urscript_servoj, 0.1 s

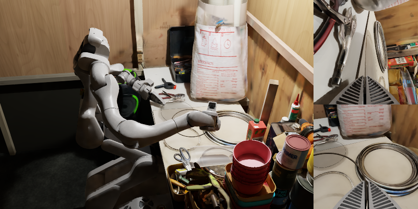R joints -44 -70 -19 -98 37 -30 67, 408 -217 200, 29 72 -63, 93 -37 0, 4. L joints 114 26 -30 -107 -91 54 -21, 227 245 32, 72 -62 -31, 11 -34 94, 2. Base. Camera -45 -1510 1237, 11 82 -56, 99 -13 0
servoj([-0.7714, -1.2194, -0.3333, -1.7032, 0.6445, -0.5192, 1.1755]) # right
rq_move(247) # right
servoj([1.9835, 0.4609, -0.5240, -1.8675, -1.5948, 0.9375, -0.3672]) # left
rq_move(252) # left
set_base([0.000, 0.000, 0.0000])

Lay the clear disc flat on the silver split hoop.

rq_move(255) # right
servoj([1.9862, 0.4599, -0.5271, -1.8675, -1.6086, 0.9411, -0.3703]) # left
rq_move(255) # left
set_base([0.000, 0.000, 0.0001])
